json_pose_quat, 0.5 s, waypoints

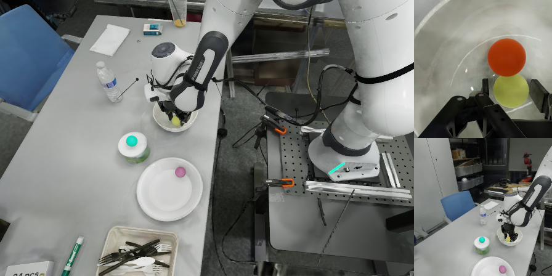R 552 -140 -23, 0 1 -100, -91 42 1, 53. Camera 378 403 776, 5 -51 -86, -100 -9 0
{"arm": {"position": [0.552, -0.140, -0.023], "rotation": [0.001, -0.537, 0.843, 0.004], "gripper": 0.053}}

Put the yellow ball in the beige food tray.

{"arm": {"rotation": [0.000, -0.536, 0.844, 0.003], "gripper": 0.014}}
